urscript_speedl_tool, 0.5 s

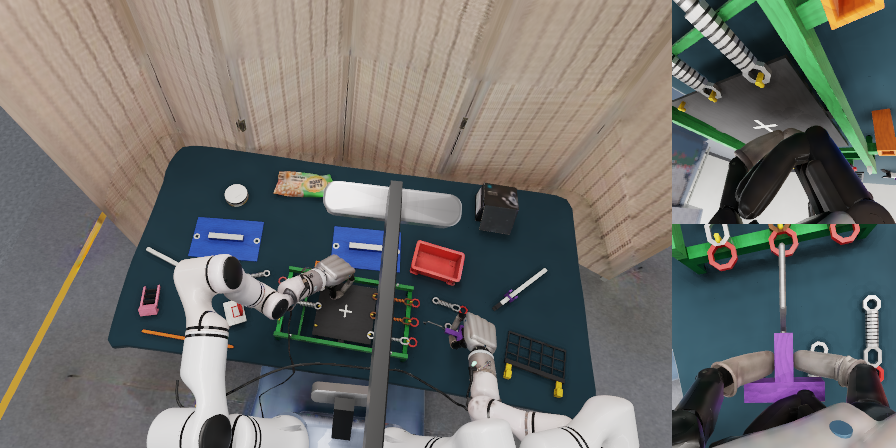R 336 1117 256, -33 94 13, 37 0 93, 12, tips 14 97 113, 4 114 148, -8 77 94, -25 82 78, -43 75 77. L 39 1130 371, 37 79 -49, 66 15 74, 0, tips 14 98 105, 43 104 136, 34 76 79, 51 74 70, 61 80 51. Camera 1205, 2 89 46, 100 -2 0

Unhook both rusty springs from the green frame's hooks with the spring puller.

speedl(in_tool([0.007, 0.006, 0.016, 0.04, 0.11, -0.08]), a=5) # right
rq_move(255) # right
set_thumb([0.000, 0.000, 0.000]) # right
set_index([0.000, 0.000, 0.000]) # right
set_middle([0.000, 0.000, 0.000]) # right
set_ring([0.000, 0.000, 0.000]) # right
set_little([0.000, 0.000, 0.000]) # right
speedl(in_tool([0.013, -0.013, 0.006, 0.00, 0.00, 0.00]), a=5) # left
rq_move(255) # left
set_thumb([0.000, 0.000, 0.000]) # left
set_index([0.000, 0.000, 0.000]) # left
set_middle([0.000, 0.000, 0.000]) # left
set_ring([0.000, 0.000, 0.000]) # left
set_little([0.000, 0.000, 0.000]) # left
